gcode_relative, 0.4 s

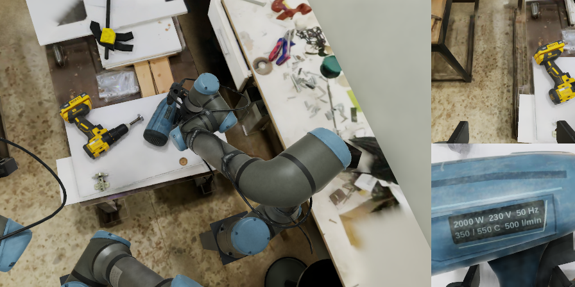R 498 -200 58, 3 24 -97, 68 -71 -16, 70. L 372 336 439, 49 1 -87, 2 -100 -1, 88. Camera 79 9 1216, 24 -26 -94, -33 -93 18

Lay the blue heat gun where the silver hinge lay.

T1 G91 G1 X0.3 Y0.3 Z0.1 A0.0 B0.0 C0.0 S29.8
